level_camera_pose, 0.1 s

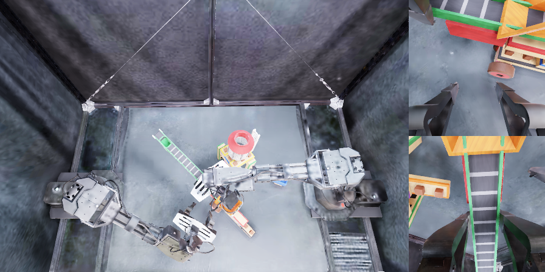R -13 903 211, -16 97 16, -69 0 -72, 31. L -28 977 122, 18 74 64, 86 21 -48, 55. Camera 1056, -2 92 40, 100 2 0
R497726303484597516431500428031 L493744280518574564586521452055

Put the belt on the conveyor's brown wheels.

R496728304484597516430500429000 L497743278524573564580523444055
